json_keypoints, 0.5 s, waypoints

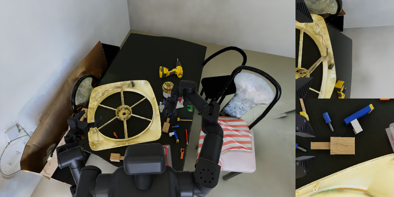R 507 -184 59, -16 6 -99, 34 94 0, 43. L 481 329 220, 92 -28 -27, -29 -96 2, 108. Camera -105 -22 1185, 57 -1 -82, -4 -100 -2
{"right": {"points": [526.0, -191.1, 177.7, 496.5, -213.1, 59.3, 517.9, -154.3, 59.6]}, "left": {"points": [370.8, 362.9, 252.5, 462.6, 267.6, 221.3, 499.6, 389.9, 218.6]}}

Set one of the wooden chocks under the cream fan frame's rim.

{"right": {"points": [519.6, -189.8, 140.7, 490.2, -211.1, 22.4, 510.7, -154.5, 22.4]}}
